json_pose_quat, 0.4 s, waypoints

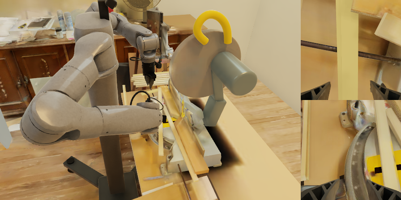R 174 -164 144, 18 72 -67, 97 -25 0, 24. L 235 152 111, 0 -1 -100, 21 -98 1, 35. Camera 24 -890 793, 17 79 -59, 98 -21 0
{"right": {"position": [0.174, -0.164, 0.144], "rotation": [0.248, -0.725, -0.558, -0.319], "gripper": 0.024}, "left": {"position": [0.235, 0.152, 0.111], "rotation": [0.004, 0.995, 0.104, 0.002], "gripper": 0.035}}

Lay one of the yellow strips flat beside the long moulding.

{"right": {"position": [0.174, -0.164, 0.145]}, "left": {"position": [0.234, 0.155, 0.072], "rotation": [0.002, 0.995, 0.104, -0.003], "gripper": 0.040}}
